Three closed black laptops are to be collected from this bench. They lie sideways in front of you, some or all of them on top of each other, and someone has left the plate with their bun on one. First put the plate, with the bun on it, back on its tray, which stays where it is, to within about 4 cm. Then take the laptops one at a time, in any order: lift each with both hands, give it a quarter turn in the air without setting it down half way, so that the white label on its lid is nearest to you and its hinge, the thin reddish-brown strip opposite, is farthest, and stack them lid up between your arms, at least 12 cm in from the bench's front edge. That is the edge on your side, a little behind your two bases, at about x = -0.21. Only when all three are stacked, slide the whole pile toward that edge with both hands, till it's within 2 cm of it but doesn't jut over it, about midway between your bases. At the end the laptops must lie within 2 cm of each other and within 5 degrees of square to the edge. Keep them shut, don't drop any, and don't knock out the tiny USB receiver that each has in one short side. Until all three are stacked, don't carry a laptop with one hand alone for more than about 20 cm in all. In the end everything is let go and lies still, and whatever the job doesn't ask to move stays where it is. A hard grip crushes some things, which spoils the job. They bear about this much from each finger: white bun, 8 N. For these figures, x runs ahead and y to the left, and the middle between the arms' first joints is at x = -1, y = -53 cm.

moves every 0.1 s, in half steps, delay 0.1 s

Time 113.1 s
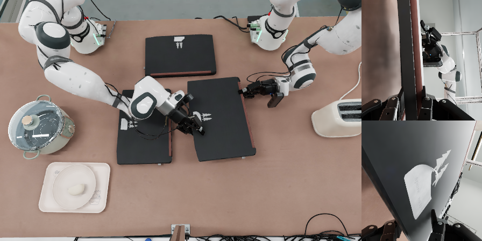C570 R520738316569547445557418503046e376666380 L568739368402498479501400506029e646622401

R455444601497528505490 L489458536502530511490
R458448591498528504490 L488460529501530510490
R458450591498530504490 L486462523502532509490
R458452591498530504490 L483462520504532510490
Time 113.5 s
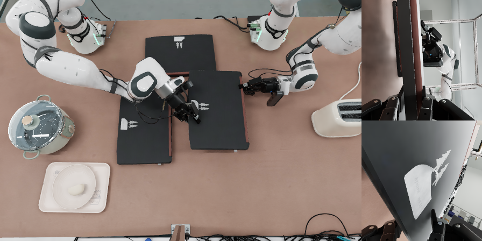C570 R515735327562548438559420497046e370657380 L568737374401496490504400507029e647622401

R462454584498528504490 L485464516504530510490
R462456587498530504490 L482466516504532510490
R461458588498532504490e521418530 L479468513504534510490
R465460579498528504490e524426530 L478470509505532509490
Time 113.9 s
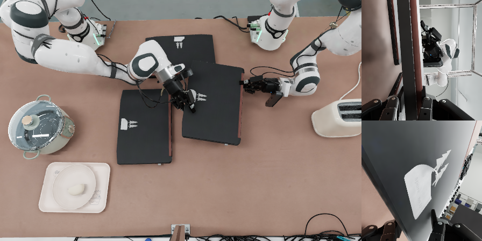C570 R510732340551549430559421488046e369649382 L569735378400494504506400506029e646622401

R467460580496530504490 L475472508504532510490
R469462583496530504490 L475474508504534510490
R475464575497528505490 L477478507504530510490
R477466576497528505490 L476480506504532510490
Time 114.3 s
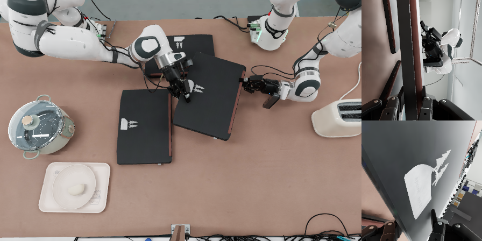C570 R504730352540550423557421478046e372642384 L568733381402494519507400504029e644622400

R477466579497530505490 L474482507505534509490
R482468567497526505490 L474482504505530509490
R481470573497528505490 L471484504505532509490
R481470575497530505490 L469484504505532509490
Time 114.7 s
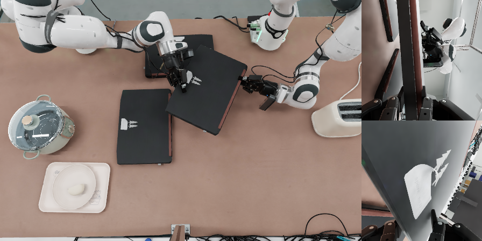C570 R499729364528550418554421470046e379639387 L567732383406494533508400503029e642623398

R486472566497526505490 L470486502505530509490
R484472570497528505490 L466486504505532509490
R485474574497530505490 L464486505507532507490
R489474563498526504490 L466486504507530507490
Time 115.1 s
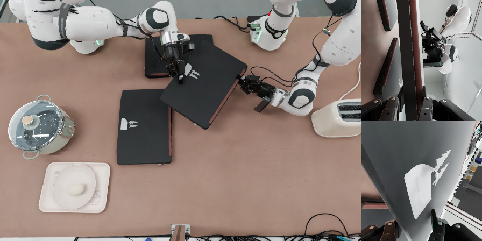C570 R494729377515550414548421462046e389639390 L565731385412494548508400503029e638625396

R490476570498528504490 L466486506508532506490
R493478573498530504490 L464488508508532506490
R495480561500528506490 L467490505510530505490
R494484566500532506490 L464492508510532505490
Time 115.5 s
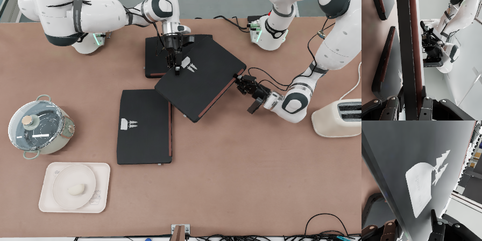C570 R491728389505548412542419458045e398639395 L561731387420495560508400503029e635627394

R496488571500534506490 L462494512510532502490
R498490561501532507490 L464496511510530502490
R494494566501534507490 L459498514508530501490
R493498570501536507490 L456500517508532501490
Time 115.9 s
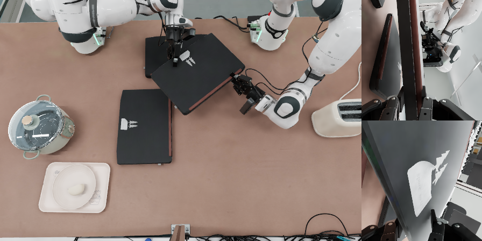C570 R489728400496547412535418455045e407641399 L558731388428497570508400503029e631629392

R493498562501534507490e574536547 L458500516508530501490
R492502566499536508490e576538556 L453502520507530499490
R491504569497538508490 L450504522506532500490
R492502563498536510490 L452502521506530500490
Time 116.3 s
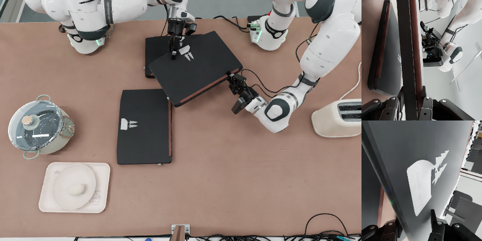C570 R487730412486547413527417451045e417645406 L554731391439499579506400503029e626631391

R490504567495536510490 L447504525504530499490
R487508570496538511490 L444506528504530499490
R487508567496536511490 L446506529504528499490
R486510571496536511490 L443508532503530500490
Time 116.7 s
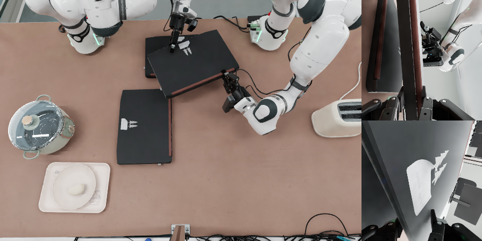C570 R485734426474545415517415450045e427651415 L548732395452502587505400505029e619633390

R484510573495538512490 L441510536503530500490
R481510573495536512490 L440510537503528500490
R481512575496536514490 L438514541501528501490
R478512578498536515490 L436518546504528502490
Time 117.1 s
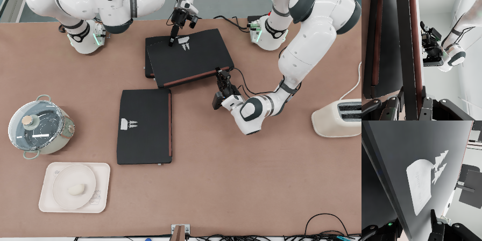C570 R483737437465544417509413451045e433657424 L542734399462505592504400507029e614635389

R476512572498534515490 L439518546504526502490
R474512571499532517490 L438522547505524503490
R473510564500530518490e524534564 L442522546505522503490
R473508554502526517490e521526557 L446520542505518503490
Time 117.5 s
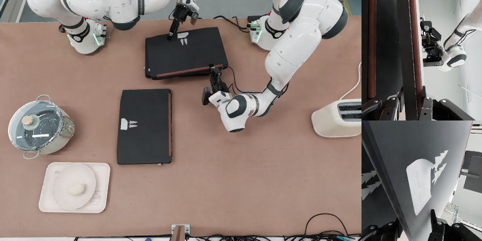C570 R481741452455543422501413451045e439663434 L534736406475507597503400508029e606639389

R475504544502524517490 L454518538507514505490
R477500534502520517490 L461514532505512503490
R479498524502518517490 L467512526505510503490
R479498516502516517490 L472510522505508503490
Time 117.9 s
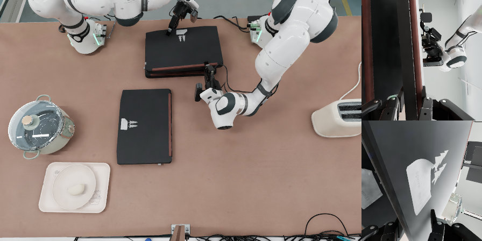C570 R480743459450543425498413451045e441665441 L530738410481507598504400508029e602641389

R480496510502514517490 L473510518505506503490
R478494509503514519490e503504519 L473508518505506503490
R477494507503514519490e503502519 L475508520505506503490
R477494510503514519490 L475508520505506503490
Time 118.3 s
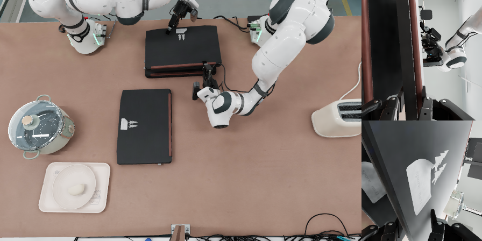C570 R479744462448542426497412452045e442666443 L528739412483508598504400508029e600643389

R478492511505514517490 L476508521507506502490
R480490504505512517490 L481506517507504502490
R482488500505510517490 L485504513507504502490
R483488493505510517490 L488502511507502502490
